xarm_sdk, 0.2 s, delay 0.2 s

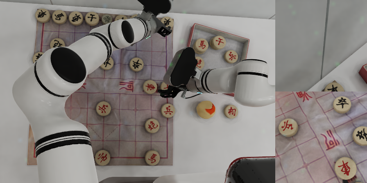R 319 25 66, 17 32 -93, 88 -47 0, 57. L 510 40 76, 43 -42 -80, -69 -72 1, 52. Camera 153 209 870, 17 -11 -98, -1 -99 11
right.set_servo_cartesian([319.0, 24.7, 65.6, -179.9, -21.0, 62.0])
right.set_gripper_position(777)
left.set_servo_cartesian([510.0, 40.3, 76.0, 179.4, -37.3, -43.3])
left.set_gripper_position(714)

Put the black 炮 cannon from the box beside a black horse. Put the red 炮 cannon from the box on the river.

right.set_servo_cartesian([328.5, -35.8, 74.7, -179.8, -21.0, 64.5])
right.set_gripper_position(792)
left.set_servo_cartesian([476.4, 19.7, 88.8, 179.8, -35.0, -47.4])
left.set_gripper_position(709)
